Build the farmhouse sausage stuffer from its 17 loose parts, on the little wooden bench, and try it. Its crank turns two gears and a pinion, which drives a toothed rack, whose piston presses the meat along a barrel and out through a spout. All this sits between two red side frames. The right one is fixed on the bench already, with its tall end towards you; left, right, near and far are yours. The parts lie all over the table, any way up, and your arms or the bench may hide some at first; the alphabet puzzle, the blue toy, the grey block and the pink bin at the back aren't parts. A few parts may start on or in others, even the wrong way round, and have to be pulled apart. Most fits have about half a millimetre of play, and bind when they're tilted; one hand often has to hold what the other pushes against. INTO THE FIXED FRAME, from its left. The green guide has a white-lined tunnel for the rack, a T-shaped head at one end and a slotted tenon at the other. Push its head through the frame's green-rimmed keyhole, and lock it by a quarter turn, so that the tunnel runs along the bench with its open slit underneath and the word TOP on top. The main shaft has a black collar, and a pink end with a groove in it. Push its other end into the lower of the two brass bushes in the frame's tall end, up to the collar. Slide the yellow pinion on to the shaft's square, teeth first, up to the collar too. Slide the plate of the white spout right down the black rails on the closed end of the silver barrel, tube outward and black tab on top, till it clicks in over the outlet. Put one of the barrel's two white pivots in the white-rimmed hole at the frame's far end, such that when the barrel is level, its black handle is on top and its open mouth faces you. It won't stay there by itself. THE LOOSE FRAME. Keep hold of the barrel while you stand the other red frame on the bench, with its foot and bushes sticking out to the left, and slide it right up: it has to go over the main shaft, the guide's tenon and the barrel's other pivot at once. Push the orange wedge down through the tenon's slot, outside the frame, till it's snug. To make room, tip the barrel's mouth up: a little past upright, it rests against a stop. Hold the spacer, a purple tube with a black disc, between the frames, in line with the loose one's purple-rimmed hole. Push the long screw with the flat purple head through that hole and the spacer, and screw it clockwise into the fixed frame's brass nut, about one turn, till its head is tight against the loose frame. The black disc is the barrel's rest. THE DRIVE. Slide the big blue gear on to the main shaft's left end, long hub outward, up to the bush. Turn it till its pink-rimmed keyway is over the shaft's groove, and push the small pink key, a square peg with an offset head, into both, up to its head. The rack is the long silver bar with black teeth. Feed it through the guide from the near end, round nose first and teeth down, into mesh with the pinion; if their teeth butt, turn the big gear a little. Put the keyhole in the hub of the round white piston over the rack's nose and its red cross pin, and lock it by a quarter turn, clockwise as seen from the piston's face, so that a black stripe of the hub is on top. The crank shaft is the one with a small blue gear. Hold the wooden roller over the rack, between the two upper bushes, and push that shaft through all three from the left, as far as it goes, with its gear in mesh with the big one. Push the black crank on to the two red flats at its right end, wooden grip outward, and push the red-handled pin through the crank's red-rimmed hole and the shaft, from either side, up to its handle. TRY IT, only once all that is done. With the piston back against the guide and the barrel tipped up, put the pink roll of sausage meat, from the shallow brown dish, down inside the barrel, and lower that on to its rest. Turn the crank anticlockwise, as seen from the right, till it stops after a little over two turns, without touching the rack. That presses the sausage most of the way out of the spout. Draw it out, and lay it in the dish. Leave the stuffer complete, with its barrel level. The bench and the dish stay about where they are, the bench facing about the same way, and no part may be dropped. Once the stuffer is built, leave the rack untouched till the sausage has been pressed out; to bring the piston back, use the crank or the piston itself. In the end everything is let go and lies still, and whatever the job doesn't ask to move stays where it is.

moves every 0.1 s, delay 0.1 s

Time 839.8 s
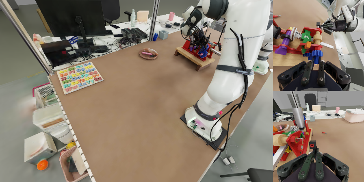C550 R714626502460563567585498553009e818500494 L663617477571569487544442432020e597517380

R481487503503501503491
R483487505503501503491
R486487506504501503491
R487487506504501503491
R487486507504501503491
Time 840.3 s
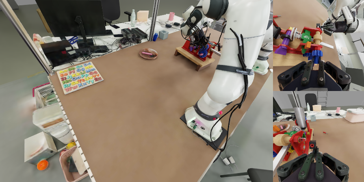C550 R712626501460563566585498553009e816501493 L663617477571569487544442432020e597517380

R487486507504501503491
R487485507503501503491
R488486507504501503491
R488486507504501503491
R488486507504501503491
R488486508503501503491
R488485508503501504491
R490487508503501503491
R492489508503501503491
